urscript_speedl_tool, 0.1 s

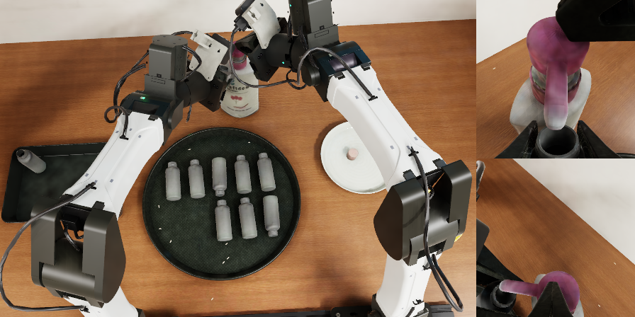R -8 629 487, -71 51 49, 57 0 82, 0. L -40 687 462, 55 55 63, 78 -5 -63, 28. Camera 891, -2 93 37, 100 2 0

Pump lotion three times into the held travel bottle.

speedl(in_tool([0.037, 0.000, -0.033, 0.01, -0.03, 0.02]), a=5) # right
rq_move(254) # right
speedl(in_tool([0.000, 0.000, 0.000, 0.00, 0.00, 0.00]), a=5) # left
rq_move(255) # left
